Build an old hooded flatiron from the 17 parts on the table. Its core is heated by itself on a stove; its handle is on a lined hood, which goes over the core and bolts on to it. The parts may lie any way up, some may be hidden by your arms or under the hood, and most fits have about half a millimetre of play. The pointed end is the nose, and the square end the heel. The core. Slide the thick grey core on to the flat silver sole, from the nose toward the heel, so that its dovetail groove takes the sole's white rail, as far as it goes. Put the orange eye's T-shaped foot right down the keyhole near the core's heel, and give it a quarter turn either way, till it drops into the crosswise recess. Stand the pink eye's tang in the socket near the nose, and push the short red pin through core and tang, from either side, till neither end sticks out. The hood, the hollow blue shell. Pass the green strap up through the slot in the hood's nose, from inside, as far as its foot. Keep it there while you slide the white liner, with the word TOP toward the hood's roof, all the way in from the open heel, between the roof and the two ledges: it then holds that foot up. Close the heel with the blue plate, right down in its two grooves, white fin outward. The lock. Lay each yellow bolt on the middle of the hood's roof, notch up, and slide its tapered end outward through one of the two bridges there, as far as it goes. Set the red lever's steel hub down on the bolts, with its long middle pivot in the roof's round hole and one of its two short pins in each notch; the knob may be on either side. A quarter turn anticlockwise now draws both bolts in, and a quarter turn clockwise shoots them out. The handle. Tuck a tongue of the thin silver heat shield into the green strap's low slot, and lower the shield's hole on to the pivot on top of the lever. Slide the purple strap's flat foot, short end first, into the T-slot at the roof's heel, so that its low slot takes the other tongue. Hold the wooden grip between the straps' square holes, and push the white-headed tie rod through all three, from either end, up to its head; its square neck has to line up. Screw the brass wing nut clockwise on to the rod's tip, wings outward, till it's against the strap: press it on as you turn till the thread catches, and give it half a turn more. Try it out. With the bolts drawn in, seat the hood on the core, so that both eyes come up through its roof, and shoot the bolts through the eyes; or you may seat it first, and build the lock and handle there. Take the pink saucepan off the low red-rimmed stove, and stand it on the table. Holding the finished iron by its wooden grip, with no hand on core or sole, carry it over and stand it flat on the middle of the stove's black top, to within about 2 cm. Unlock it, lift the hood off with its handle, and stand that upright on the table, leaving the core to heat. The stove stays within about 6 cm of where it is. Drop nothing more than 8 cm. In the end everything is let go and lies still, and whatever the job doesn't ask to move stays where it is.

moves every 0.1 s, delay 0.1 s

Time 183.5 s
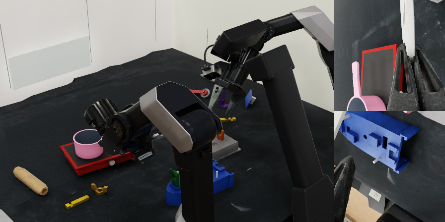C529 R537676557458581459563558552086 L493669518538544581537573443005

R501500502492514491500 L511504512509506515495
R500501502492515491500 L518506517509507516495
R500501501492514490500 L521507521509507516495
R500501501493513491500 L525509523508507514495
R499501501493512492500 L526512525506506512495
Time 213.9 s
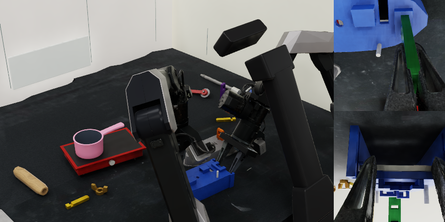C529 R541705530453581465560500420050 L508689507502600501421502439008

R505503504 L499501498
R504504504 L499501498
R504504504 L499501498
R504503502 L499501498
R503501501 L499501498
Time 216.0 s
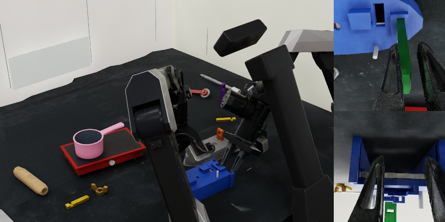C529 R545706534458584467566504425022 L508686506502600500420501439019

R506483530510488505500 L500467502
R507484532511487505500 L500479503
R508485532511487505500 L501494503
R507487531511487505500 L501501502
R508488532511487505500 L501502501
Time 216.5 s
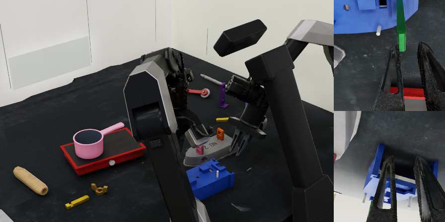C529 R550701549461588474583521448020 L508677506502600501421502439019

R508491532511487505500
R508492532511488505500
R508493531511487504500
R508494531511487504500
R508495532511488505500
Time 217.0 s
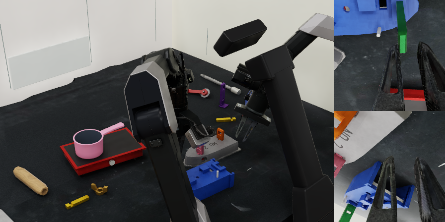C529 R556698564462590481591534479020 L508678506502600501420502439019

R509495532511488505500
R510495532511487504500
R510495532512487504500
R509495532512488504500
R509495532512488504500
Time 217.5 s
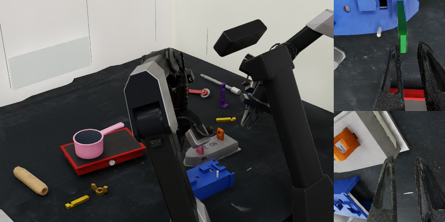C529 R561697579460591489590541511020 L508678506502600501420502439019

R509496532512487504500
R509496532511487504500
R510496532511487504500
R510497533512488504500
R510497533512488504500
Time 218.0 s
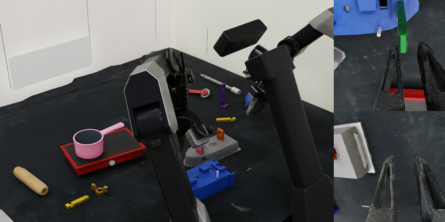C529 R567696593456590496580541543020 L508677506502600501420502439019

R509497533512487504500
R509497534512487504500
R509499533512487503500
R510500534511488503500
R510500534511488504500
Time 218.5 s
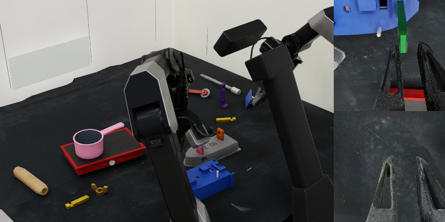C529 R572694606450587503564534569020 L508678506502600501420502439019

R510501534511488503500
R510502533511487503500
R510503533511487503500
R512506534511487503500
R511508534511487503500
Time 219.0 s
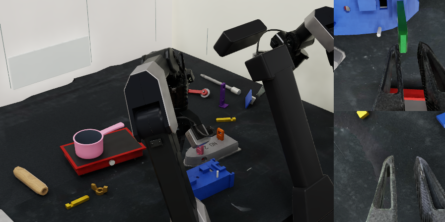C529 R577693621444582507540519589020 L508678506502600501420502439019

R511509534510488503500
R510511532509488503500
R510512528509489502500
R507511520506492501500
R500513513502496501500
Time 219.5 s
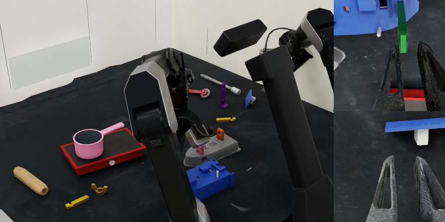C529 R583696636438578509516502599020 L508678506502600501420502439019

R495513509501498501500
R493513507
R493511504501498500500
R494510503
R495509503500498501500
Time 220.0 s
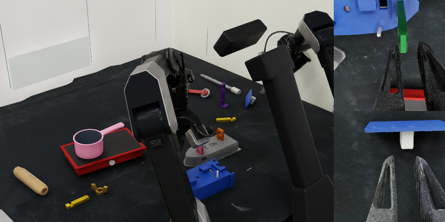C529 R581700639437577510514499599020 L508678506502600501420502439019

R495509503
R495509503500498500500
R494507502
R496505501
R497502501
